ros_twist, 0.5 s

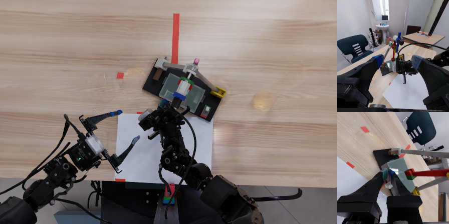R 333 38 66, 81 19 -55, 53 -65 55, 0. L 252 119 263, 62 -79 -5, -79 -62 -2, 69. Camera 222 20 1209, 7 0 -100, 4 -100 0

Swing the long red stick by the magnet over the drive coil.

right_twist: {linear: {x: 0.032, y: -0.031, z: 0.047}, angular: {x: 0.05, y: -0.27, z: -0.27}}
right_gripper: {position: 0.000}
left_twist: {linear: {x: 0.000, y: 0.000, z: 0.000}, angular: {x: 0.00, y: 0.00, z: 0.00}}
left_gripper: {position: 0.070}
